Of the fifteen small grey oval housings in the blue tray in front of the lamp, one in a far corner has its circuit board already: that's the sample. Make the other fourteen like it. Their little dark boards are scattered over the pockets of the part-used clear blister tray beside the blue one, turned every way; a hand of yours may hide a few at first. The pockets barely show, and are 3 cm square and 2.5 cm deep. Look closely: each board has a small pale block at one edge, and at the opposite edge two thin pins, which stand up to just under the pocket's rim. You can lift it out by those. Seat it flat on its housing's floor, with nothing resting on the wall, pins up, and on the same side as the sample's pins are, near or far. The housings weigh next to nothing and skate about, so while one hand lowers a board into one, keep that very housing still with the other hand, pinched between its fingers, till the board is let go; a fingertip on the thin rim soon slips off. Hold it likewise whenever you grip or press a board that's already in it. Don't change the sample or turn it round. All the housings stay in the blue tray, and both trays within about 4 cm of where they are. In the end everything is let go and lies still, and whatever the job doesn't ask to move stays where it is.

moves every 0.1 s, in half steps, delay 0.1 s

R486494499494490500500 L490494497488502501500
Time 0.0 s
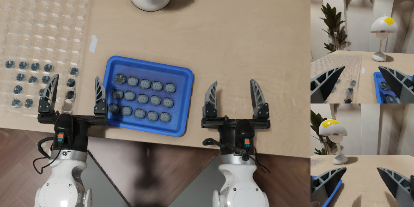C579 R548691299501509600600502499085e548671156 L460692301505511599600496495084e452671159

R474486497488480499500 L482488493476502501500
R456492496480464495500 L463486490460504504500
R440508493474452495500 L455496486446508507500
R436508495471448490500 L443488489444506509500
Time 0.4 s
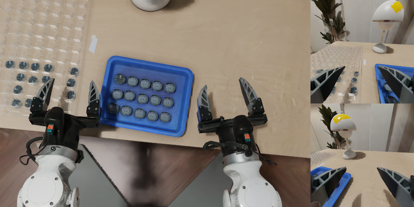C579 R538692297476525594597502524085e557671159 L455695298509543590600496492084e446671162

R430510496469444486500 L443490489438506509500
R428504498473442483500 L436486493446506509500
R462500502487468489500 L462484504468504508500
R460502502487468487500 L453516476441508513500e240356626
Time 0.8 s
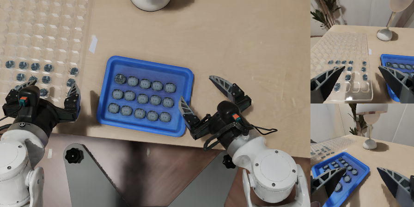C579 R526693296450544574583501556085e571669173 L448692297511566574599495490084e429669177

R435518491477450479500 L430530462415510519500e251300670
R432510500479442473500 L399536451393510526500e272242702
R436516499482446471500 L367544439380506532500e311196716
R440520501486450471500 L322548429370500541500e362146724
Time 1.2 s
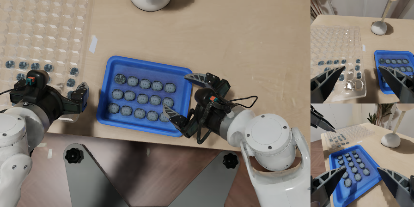C579 R511698293436565542556501583085e579664191 L457694298522581554597490476084e407653196

R454520500489460477500 L280542430380488546500e412148695
R468516504495472482500 L236532436391474550500e459154664
R484510503498486492500 L223512453414462549500e472210610
R494502502 L232494470436456541500e480264567
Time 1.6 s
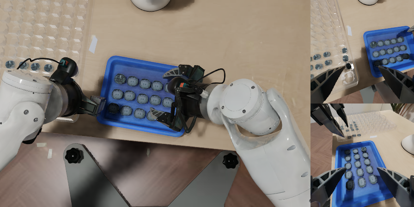C579 R504702293438574524537500593085e579658206 L459703290517597517592490463084e399627218

L255478487458454534500e484316535
L304468500475460525500e487372511
L376472509491474517500e492430500
L456486508500492508500
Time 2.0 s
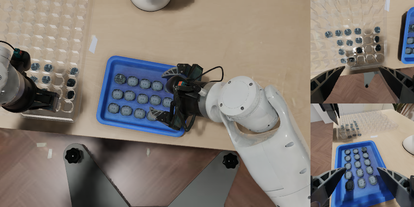C579 R504702293438574524537500593085e579658207 L428700288500600500599500483084e397606225

hold
hold
hold
hold
R488502495502498504460 L516510531518502497460
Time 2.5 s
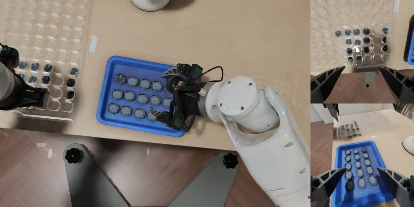C579 R504702293438574524537500593085e579658207 L428700288500600500599500483084e397605224

R475504489504496508460 L529518563536502494460
R457514480505490514462 L535534562538502490460
R443520475505486518481 L533544562538504490463
R438528473505488518493 L518530531520502495476
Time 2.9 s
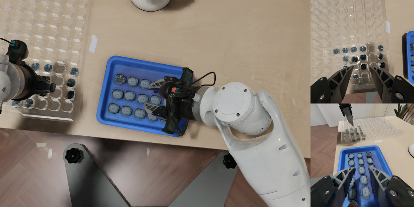C579 R495703290429567522530499596033e576660205 L435706303505596529598500481025e396608224

R438528471503488520500 L506512502502500500491
R453524476501490516500
R469520484501492510500
R485512491
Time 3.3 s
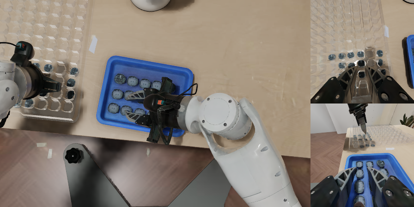C579 R485707286420557518522500598033e572663204 L436707303506595530598500481016e397609224

R496506496
hold
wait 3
R496504500 L500504500
R490506501 L500506500
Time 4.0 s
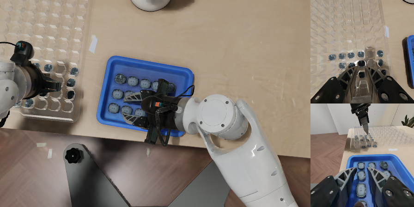C579 R484708285420557517521500598033e570664204 L436707304505595530598500481016e397610224

R488506503500502500500 L500508498
R488506505 L500510498
R488508503 L500512498
R488510503 L500510498
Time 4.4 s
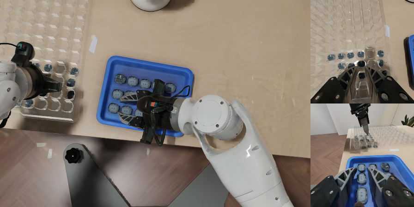C579 R481710286420557518522501598033e568664204 L436709304506595530598500481016e397610225

R490508505 L500510498
R490508505 L500510498
R490508505502502498500 L500510498
R492510502 L498512498
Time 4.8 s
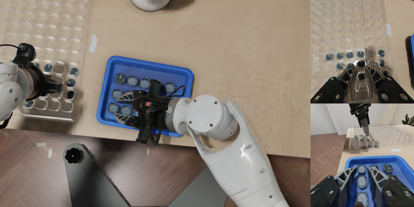C579 R479711286420557519523500597033e567664205 L436710304506595530598500481016e398611225

R496510500 L498516498
R498508500 L500512498
R500504500 L500504498
hold
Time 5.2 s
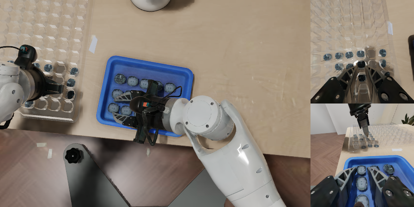C579 R478712286420557519523500597033e566664205 L436712304506595530598500481016e398612225

hold
hold
R502508502 L500502498500500500491
R502512502 L500502498500500500491
R500514500 L500500500
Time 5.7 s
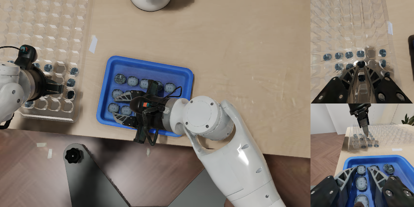C579 R479714286420557519523500597033e566664205 L436712304506595530598500481008e398611225

R500512500
R500506500 L500486498
L500470500
L498452502
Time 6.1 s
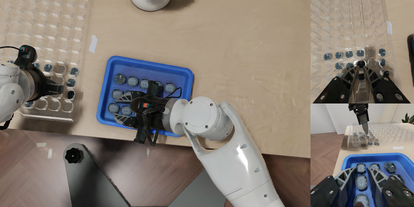C579 R479715286420557519523500597033e565664205 L435710303505595529598500481008e397610225

L500444504
L518458497502502498500
L535478488
L563494473502504498500
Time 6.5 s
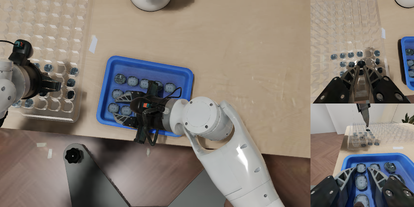C579 R479715286420557519523500597033e565664205 L438703302506595530598500481008e396608223

L582498464502506498500
R500500500500500500489 L602502455500508498500
R500500500500500500489 L606504452502508498500
R500500500500500500494 L602504453502510496500
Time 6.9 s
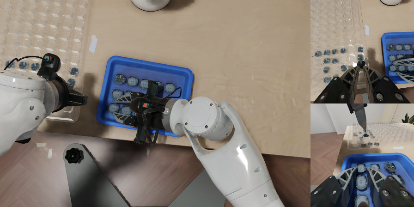C579 R479715287420557519523500597025e565664205 L456703294508595531597500477008e398609226

L596506453500508498500
L572508466500506498500e523526519
L557510475500506498500e517528511
R500500500500500500507 L525508487
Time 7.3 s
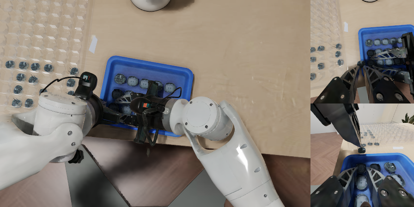C579 R479715287420558519523500597025e565664205 L471704287510594531596499473008e402612229

L514502495
hold
hold
L506500502
L512502501
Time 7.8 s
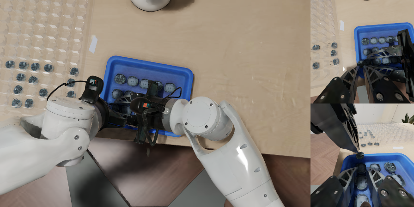C579 R479715287420558519523500597025e565664205 L473705286510594531596498473008e403614230

L516504501
L514506499
L512506497
L512508497
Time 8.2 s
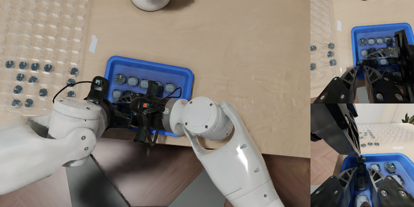C579 R479715287420558519523500597025e565664205 L476706286511594531596498473008e405615232

L510510497
L506512498
L504514498
L504514498
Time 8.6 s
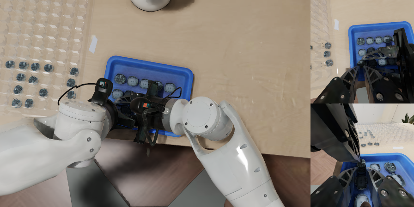C579 R479715287420558519523500597025e565664205 L477708285510594531596498473008e406616232

L504514500
L502512500
L500510500
L500510500
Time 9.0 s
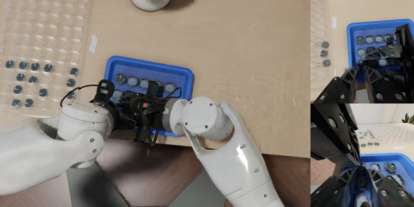C579 R479715287420558519523500597025e565664205 L477710285511594531596498473008e407617233

L502506500
L504502500
L506500500
L508500498
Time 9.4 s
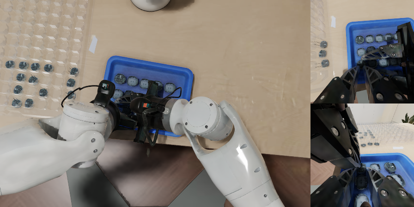C579 R479715287420558519523500597025e565664205 L478711285511594531596498473008e407617233

L504502500
L502504500
L500504500
hold
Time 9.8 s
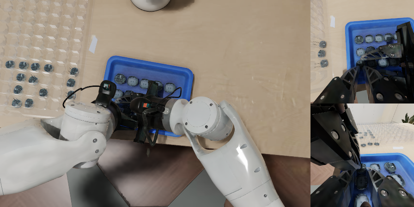C579 R479715287420558519523500597025e565664205 L478711285510594531596498473008e408618233

hold
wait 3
L500502500500500500506
L500502500500500500506
hold
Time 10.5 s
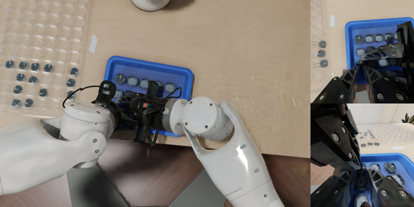C579 R479715287420558519523500597025e565664205 L478711285510594531596498473013e408618233

hold
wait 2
L500490500
L500480500
L494472502
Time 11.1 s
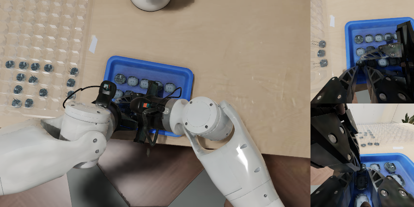C579 R479715287420558519523500597025e565664205 L478710285511595531596498473013e407617233

L486470507
R500500500500500500514 L484478509
R500500500500500500507 L485486511
R502490502 L479492515498488500500
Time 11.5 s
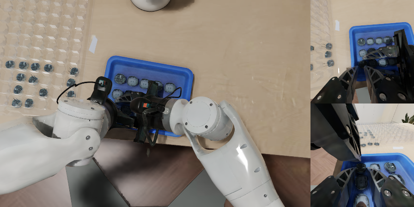C579 R479715287420558519523500597034e566664205 L476706286511594531596498472013e406615232

R506478506 L469492524498474500500
R514466503 L462494532498456500500
R520460499 L460498532496442502500
R523474515500486496500 L456502536496434502500
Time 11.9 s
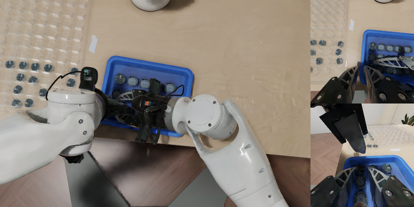C579 R481709287421558519523500597032e566662208 L468705291500595530600499503013e407616233

R526490533497474490500 L454502539496430500500e518528507
R531496552499470488500 L465500528496428498500e523530509
R529500553501470488500 L487500513496430496500
R520500535502484492500 L483500515494430496500
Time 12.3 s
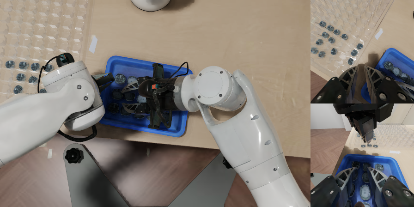C579 R486709293423563501501500600032e565656218 L461706297486596523584499554013e412620235

R507496516 L471502522494430496500
L467504526496432498500
L471508524498436498500
L479506517498452496500
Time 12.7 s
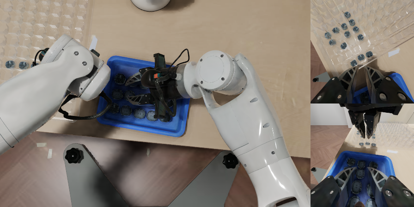C579 R487708295423564500500500600032e563652223 L455707301479597512548500588013e417623238

L483504511498466496500
L492502506500484498500
hold
hold
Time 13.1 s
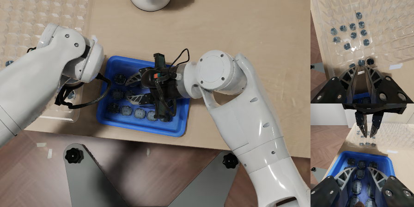C579 R487708295423564500499500600032e563652223 L453707303479597508534500594013e419624239

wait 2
R494502500 L502502500
R490504499 L502506500
R486506501 L500508500
R488508501 L500510500
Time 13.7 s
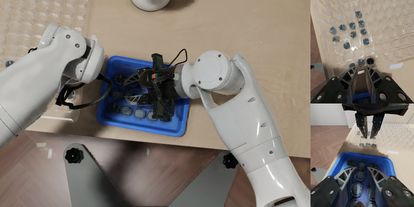C579 R485709295423564500499500600032e562652223 L454708303479598508535499594013e420624239

R488506501 L500508500
R490506501 L500508500
R490508501 L498510500e506494506
R490510503 L498510498e506494506
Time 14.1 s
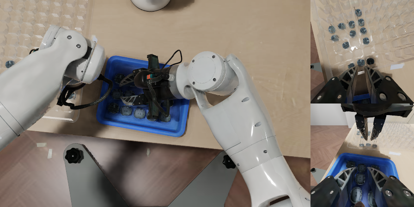C579 R482710295423564500499500600032e560652224 L454710302480598508535499594013e420625239

R490510503 L494506502
R492510500 L498510502
R496510500 L498514500
R498506500 L498512498
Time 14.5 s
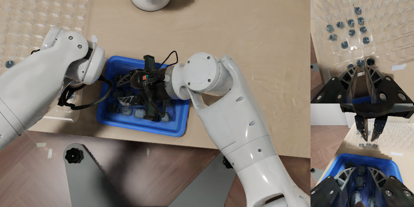C579 R481712295423564499499500600032e558652224 L454712303480598508535499594013e421624239

L498504498
hold
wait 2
R500506502 L500500498498498502494
R500512502 L500500500498498502494
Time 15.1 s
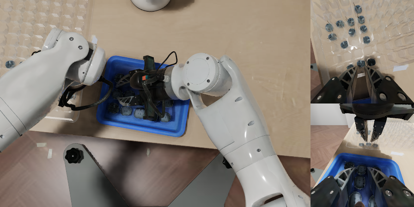C579 R481713295423564500499500600032e558652224 L454713302479597507534500594010e421625240

R500512500 L500500502
R502512500
R500506500 L498486500
L498470500
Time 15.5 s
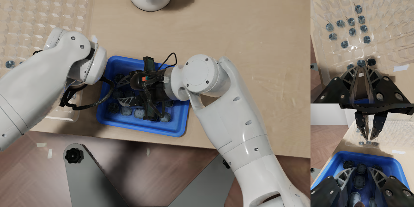C579 R481715295423564500499500600032e557652224 L454712302479597507534501594008e421624240

L498454502
L500446502
L506462502502512498500
L512482499502524498500
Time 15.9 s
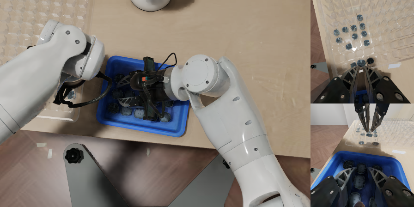C579 R481715295423564500499500600032e557652225 L454703303479597508537500593008e419621240

L518494493502540502500
L524494491502554502500
L527498489500562500500
L527500489502564500500
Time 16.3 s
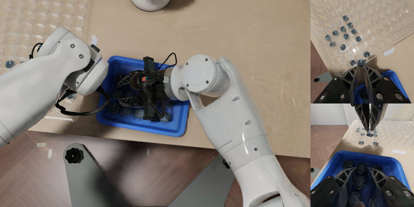C579 R481715295423564500499500600032e557652224 L459702301484597516569499572008e415619238

R500500500500502500490 L522502491502564502500
R500500500500502500490 L514500493502566502500
R504502498498500500494 L525500489502566500500
R504502500 L539502482502564500500
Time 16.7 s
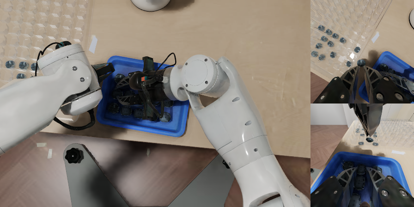C579 R480715295423564500500500600026e557652224 L464702299494597524595499530008e411617236

L541504482502562500500
L529506484502558500500
R500502500500500500506 L523506489500542500500
L523506489500528500500
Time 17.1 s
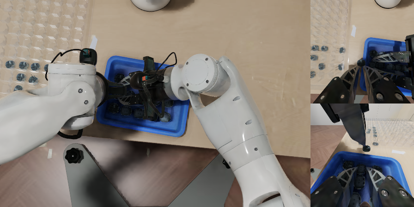C579 R481715295423564500500500600026e557652225 L471703296505597525599498490008e410616235

L522504493500516500500
L516504493
L510502497
hold
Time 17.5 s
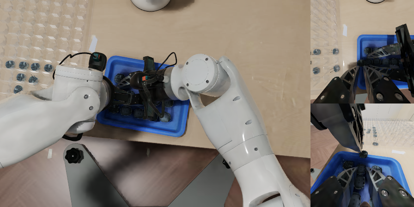C579 R481715295423564500500500600025e557652225 L474704295507597525598498483008e410616236

hold
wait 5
L504504500
L510504497
L512506495500498500500
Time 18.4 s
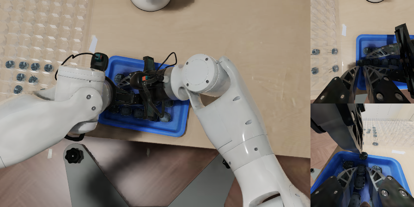C579 R481715295423564500500500600025e557652225 L475705295506597525599498483008e411616236

L514506495
L510504495
L508504498
L510506497
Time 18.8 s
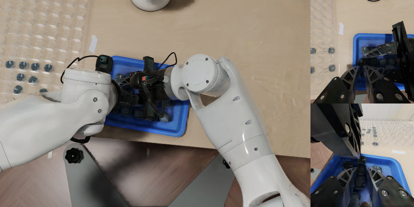C579 R481715295423564500500500600025e557652225 L478706294506597525599498484008e413617237

L512508497500498500500
L510508497
L508512498
L504514500
